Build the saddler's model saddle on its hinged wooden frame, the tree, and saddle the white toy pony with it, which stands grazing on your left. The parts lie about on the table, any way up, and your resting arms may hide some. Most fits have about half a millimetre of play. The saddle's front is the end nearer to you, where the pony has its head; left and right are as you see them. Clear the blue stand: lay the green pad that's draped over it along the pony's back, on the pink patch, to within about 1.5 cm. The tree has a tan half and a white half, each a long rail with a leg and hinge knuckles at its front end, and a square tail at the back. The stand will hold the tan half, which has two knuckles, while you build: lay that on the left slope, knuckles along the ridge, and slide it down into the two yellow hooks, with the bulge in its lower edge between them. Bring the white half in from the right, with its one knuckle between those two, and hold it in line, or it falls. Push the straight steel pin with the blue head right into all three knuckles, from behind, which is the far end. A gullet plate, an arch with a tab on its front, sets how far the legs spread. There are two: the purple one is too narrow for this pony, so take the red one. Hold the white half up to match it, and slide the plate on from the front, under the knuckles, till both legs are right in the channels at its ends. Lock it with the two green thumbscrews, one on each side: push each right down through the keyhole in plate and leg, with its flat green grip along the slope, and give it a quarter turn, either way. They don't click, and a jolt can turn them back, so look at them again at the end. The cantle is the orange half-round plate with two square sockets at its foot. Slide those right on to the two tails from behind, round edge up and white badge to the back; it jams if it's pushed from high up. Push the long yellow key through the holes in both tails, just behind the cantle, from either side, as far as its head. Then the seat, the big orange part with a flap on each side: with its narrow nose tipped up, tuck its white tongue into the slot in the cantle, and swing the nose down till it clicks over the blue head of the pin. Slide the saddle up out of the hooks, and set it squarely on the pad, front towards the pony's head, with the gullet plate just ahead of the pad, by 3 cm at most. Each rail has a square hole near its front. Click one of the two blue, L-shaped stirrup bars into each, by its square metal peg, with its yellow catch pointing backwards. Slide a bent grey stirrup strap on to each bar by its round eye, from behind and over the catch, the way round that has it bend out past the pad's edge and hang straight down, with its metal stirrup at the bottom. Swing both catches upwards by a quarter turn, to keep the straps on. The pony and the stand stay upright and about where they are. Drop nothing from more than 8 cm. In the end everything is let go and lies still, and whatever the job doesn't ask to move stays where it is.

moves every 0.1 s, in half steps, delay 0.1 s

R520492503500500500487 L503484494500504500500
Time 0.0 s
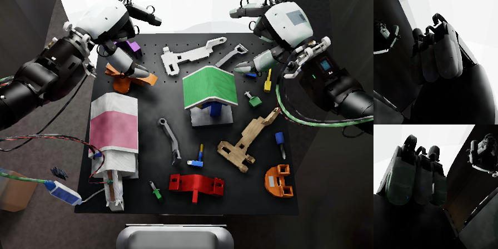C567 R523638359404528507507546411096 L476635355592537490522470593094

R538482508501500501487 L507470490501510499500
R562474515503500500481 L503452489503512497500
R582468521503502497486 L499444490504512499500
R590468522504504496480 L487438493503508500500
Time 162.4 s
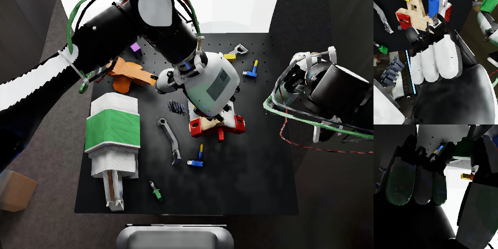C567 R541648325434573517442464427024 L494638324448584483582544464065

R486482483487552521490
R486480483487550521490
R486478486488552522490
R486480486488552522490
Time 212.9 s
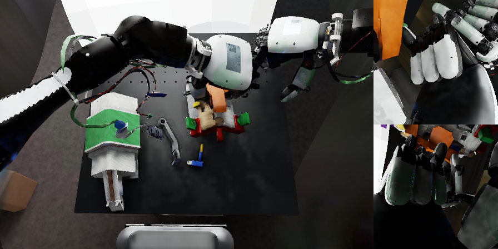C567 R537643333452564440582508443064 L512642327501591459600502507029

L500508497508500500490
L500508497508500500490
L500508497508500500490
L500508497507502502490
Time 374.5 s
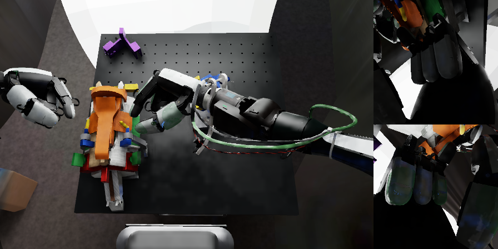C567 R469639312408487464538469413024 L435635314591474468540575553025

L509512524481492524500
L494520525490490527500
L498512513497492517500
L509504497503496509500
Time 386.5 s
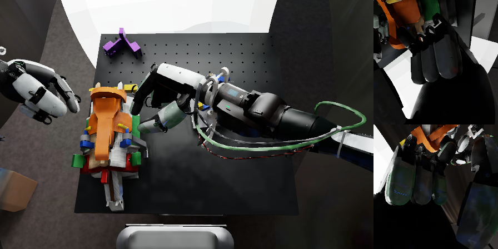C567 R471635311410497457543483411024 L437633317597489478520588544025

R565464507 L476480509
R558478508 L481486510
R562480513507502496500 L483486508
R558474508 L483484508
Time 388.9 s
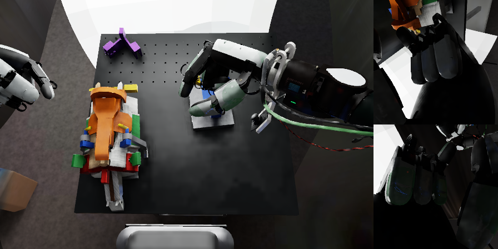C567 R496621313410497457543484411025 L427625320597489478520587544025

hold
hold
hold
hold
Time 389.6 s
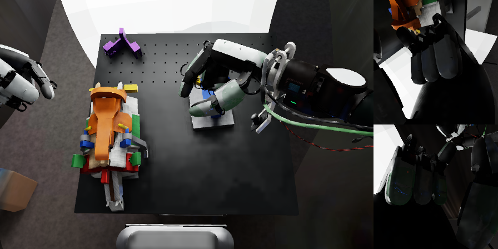C567 R496621313410497457543484411025 L427625320597489478520587544025

done
